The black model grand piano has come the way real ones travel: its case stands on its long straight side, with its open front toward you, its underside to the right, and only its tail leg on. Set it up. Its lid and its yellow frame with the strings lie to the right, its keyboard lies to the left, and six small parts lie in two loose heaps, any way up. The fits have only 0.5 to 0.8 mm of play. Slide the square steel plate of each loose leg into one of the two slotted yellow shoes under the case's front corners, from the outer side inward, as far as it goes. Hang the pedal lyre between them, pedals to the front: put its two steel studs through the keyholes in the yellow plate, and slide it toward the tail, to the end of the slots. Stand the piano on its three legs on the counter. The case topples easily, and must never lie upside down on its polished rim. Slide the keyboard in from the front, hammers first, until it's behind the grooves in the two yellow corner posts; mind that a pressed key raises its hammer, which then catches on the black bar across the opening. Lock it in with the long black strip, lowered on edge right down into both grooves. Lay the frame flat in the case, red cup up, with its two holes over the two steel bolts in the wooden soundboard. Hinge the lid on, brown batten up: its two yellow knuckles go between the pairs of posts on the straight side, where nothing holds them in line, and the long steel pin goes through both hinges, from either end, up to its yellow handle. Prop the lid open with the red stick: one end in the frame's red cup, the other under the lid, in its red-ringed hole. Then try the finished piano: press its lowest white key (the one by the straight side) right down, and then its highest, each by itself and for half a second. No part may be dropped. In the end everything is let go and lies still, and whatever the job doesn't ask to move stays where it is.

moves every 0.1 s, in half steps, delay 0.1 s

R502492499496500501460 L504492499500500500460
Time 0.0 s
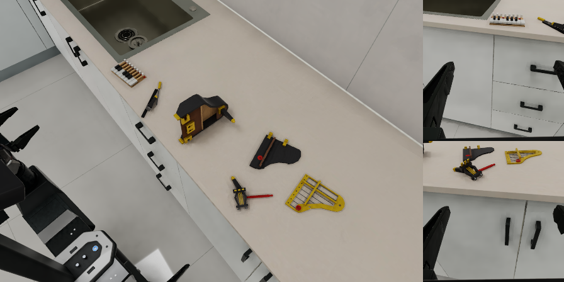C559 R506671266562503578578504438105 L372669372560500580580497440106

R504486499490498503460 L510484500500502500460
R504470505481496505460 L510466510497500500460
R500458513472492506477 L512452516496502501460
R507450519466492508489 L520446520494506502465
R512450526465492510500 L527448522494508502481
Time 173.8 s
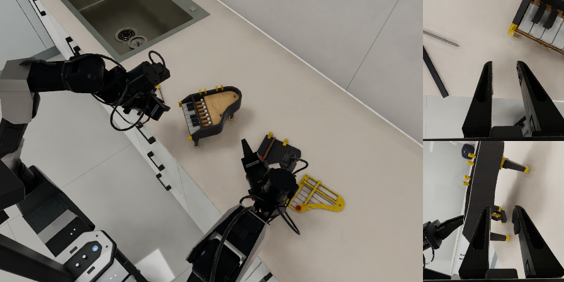C559 R531669351479511597539592498021 L471666382540579546572504431027

R552498482495522471500 L448530540501464514500
R553500480492522471500 L447536539502464516500
R551500478492520471500 L445538537504466515500
R550500474490518470500 L447534536507468512500
R551502471487518470500 L444532533507468512500
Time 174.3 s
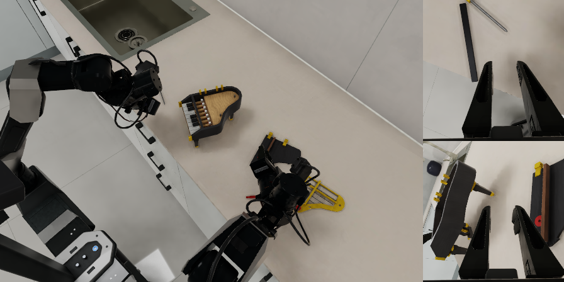C559 R544670346500520598561577484021 L458673391515580558589514457027

R550500469485518471500 L457520523505478509500
R548500468485518471500 L472514516502486506500
R546502465485516471500 L486508508502492503500
R543502461482516471500 L494502505
R542504460479516473500 L498502504
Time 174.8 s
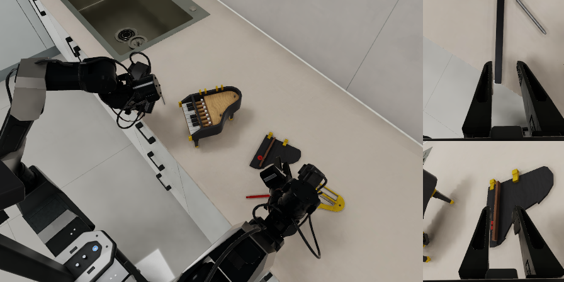C559 R555672337521531593576555464021 L452676394505579561593519469027

R538504458479514473500
R539502455476512473500
R537504453475512474500
R533502454476510476500
R528500458478508479500
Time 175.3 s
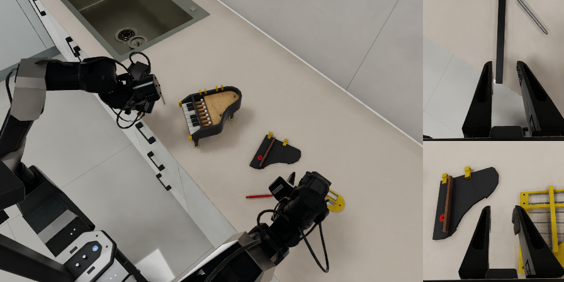C559 R564674327539543582581526448021 L452676394504579561593519469027

R520500467483506485500
R516498475486504488500
R513498477487504490500
R513498480490504490500
R509498483492504493500
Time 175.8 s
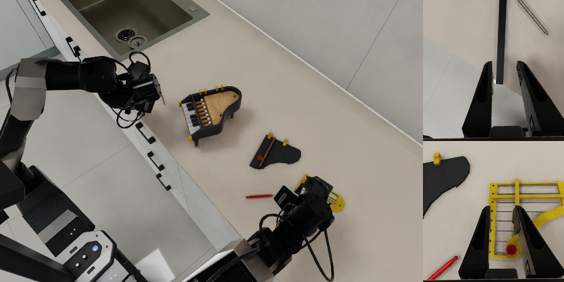C559 R568675320546548574582510443021 L452676394504579561593519469027

R508500484492502493500
R507500487494502495500
R507502487493502498500
R507502487492502496500
R507500489494502495500
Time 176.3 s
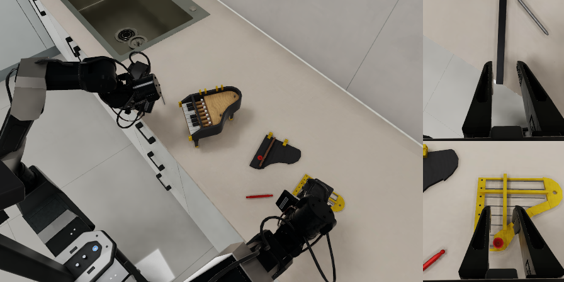C559 R569675316549551571581503442021 L452676394504579561593519469027

R505496496
hold
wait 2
R505514504 L500502503498502494500
R506528511500504500500 L499506508499504488500
R512550519498506501500 L495512519500506480500
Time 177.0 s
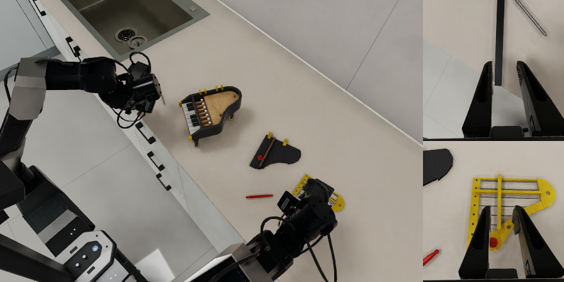C559 R572674317553548570580499440021 L452677395508579561593516468027

R509566521496504505500 L493516523499506476500
R507560519498502504500 L487516523497504480500
R504538512 L491522517497502490500
R502522509 L495526514
R499512506 L500528510502502499500
